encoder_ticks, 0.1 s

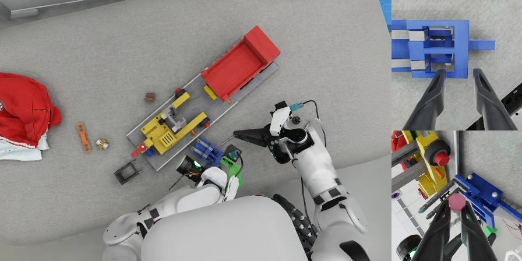R joints -14 -28 17 15 110 -17 51, 258 -119 50, 34 80 -49, -53 -27 -80, 9. L joints -36 6 -75 4 -21 28 67, 198 -47 35, 34 -22 -91, -72 -69 -10, 22. Camera 204 9 1023, 9 -3 -100, -22 -97 1
1885,1734,2237,2222,3295,1851,2632,9,1634,2116,1198,2091,1809,2370,2813,22

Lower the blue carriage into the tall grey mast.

1885,1734,2237,2222,3295,1851,2632,0,1638,2111,1199,2109,1804,2364,2798,22
